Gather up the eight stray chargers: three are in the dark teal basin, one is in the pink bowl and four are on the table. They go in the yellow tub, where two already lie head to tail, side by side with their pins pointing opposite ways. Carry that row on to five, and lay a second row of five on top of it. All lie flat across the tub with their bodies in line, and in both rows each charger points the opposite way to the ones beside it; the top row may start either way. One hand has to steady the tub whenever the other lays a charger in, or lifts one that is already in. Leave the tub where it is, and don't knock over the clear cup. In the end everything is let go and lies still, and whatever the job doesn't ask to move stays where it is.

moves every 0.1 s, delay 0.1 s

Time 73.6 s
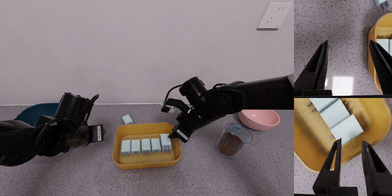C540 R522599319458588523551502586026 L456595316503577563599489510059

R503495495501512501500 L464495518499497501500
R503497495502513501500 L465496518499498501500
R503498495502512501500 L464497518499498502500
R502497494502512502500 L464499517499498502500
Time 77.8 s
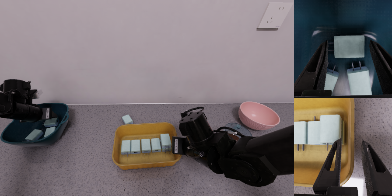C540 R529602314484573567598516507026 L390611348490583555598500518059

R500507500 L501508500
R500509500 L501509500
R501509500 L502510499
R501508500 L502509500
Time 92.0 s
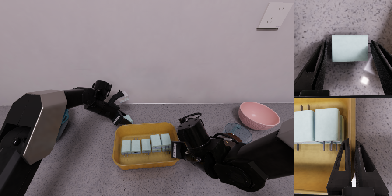C540 R528608314484573567598516507007 L478618352562575524550486415062

L499500501500500500460
L499500501500500500460
L499501500500499500460
L499501500499499500460
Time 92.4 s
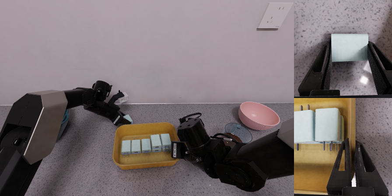C540 R528608314484573567598516507007 L478619352562575524550486415049

L500500500499500500460
hold
hold
hold
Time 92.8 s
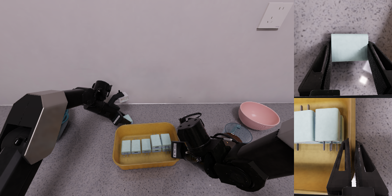C540 R528608314484573567598516507007 L478619352562575524551485415049

hold
L500490500501502500490
L500479499502504500490
L502466499504505499490
L504458499506507498490
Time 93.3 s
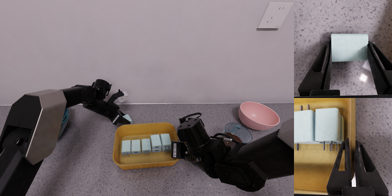C540 R528608314484573567598516507007 L478616351562576521548485413049

L507457493507508499490
L510460489506507499490
L515467480502508499490
L521473474500509500490
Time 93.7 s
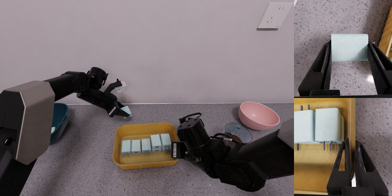C540 R528608314484573567598516507007 L478603349564574522541491409049

L524481470497509501490
L524486468496509502490
L524492467496509502490
L524495467497509501490
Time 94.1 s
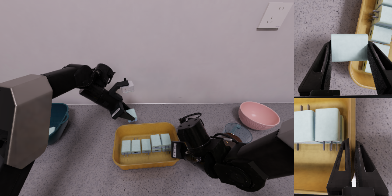C540 R528608314484573567598516507007 L486596338565575511531488406049

L524499466498509500490
L522501468500509500490
L515500478500506500490
L512502483500505499490
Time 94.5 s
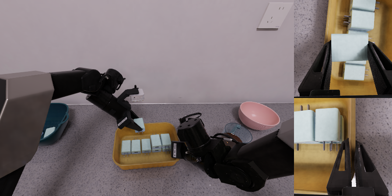C540 R528608314484573567598516507007 L495597325565576501519485403049

L512506484501506499490
L511506483500506499490
L510506487500505499490
L506506493501503499490
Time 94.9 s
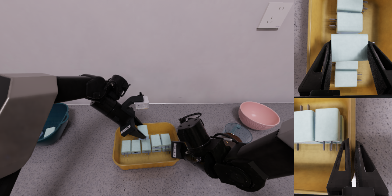C540 R528608314484573567598516507007 L498600320565576497513485402049

L505506495501503499490
L505505495500503499490
L505502496
L503504498
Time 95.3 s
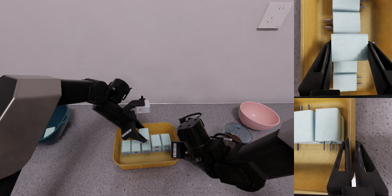C540 R528608314484573567598516507007 L499602319565576495510485402049

L502504499
L501506500
L500504500
hold
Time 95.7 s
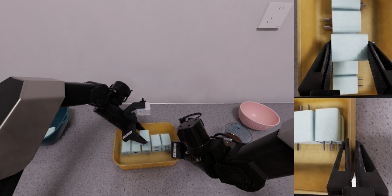C540 R528608314484573567598516507007 L499604319565575495509485402049

hold
L502498500
L502498500
hold
L502501499
L502503499
L501506499
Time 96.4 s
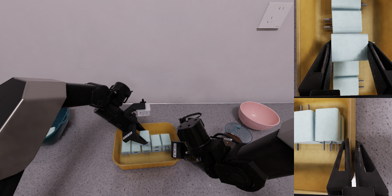C540 R528608314484573567598516507007 L499605319566575495509485401049

L500508499
L500507499
L501508499
L501508500
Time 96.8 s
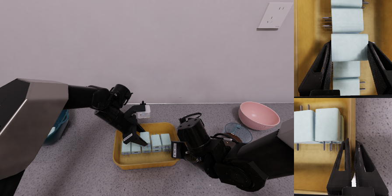C540 R528608314484573567598516507007 L500607319566575495509486401049

L501508499
L501509499
L502508499
L502507499
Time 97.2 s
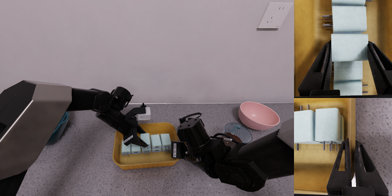C540 R528608314484573567598516507007 L500610319566575495509486401049

L502505499
L501505499
L501503499500501500516
L501502499500501500516
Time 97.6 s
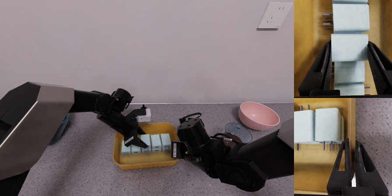C540 R528608314484573567598516507007 L500612319566575495509486401049

L501501499500500500513
hold
hold
hold
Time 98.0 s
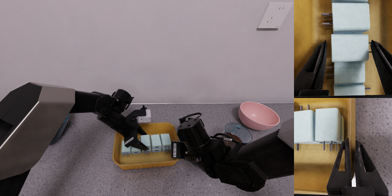C540 R528608314484573567598516507007 L500612319566575495508486401063

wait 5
L500489500498497502500
L500478500496495503500
L493469503495492505485
L484466505495489506485
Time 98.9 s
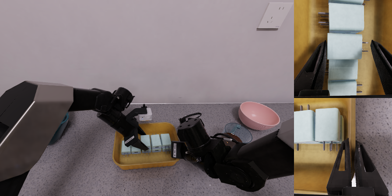C540 R528608314484573567598516507007 L499609317563577493514480403060

L474473506495488506491
L467479508494487507500
L461486509494486507500
L461489509494486507500
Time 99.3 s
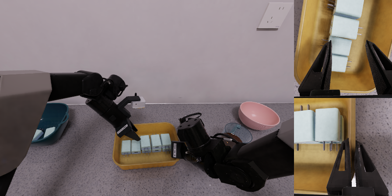C540 R528608314484573567598516507007 L490599319556583496532474409049

L460491508494486507500
L461492508495486507500
L460494508495485507500
L460494508496485506500
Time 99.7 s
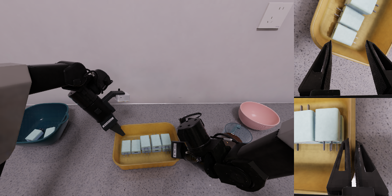C540 R528608314484573567598516507007 L477597320549587497549470418049

L459496508496485506500
L459496507496485507500
L460497507496485507500
L460498507496485506500
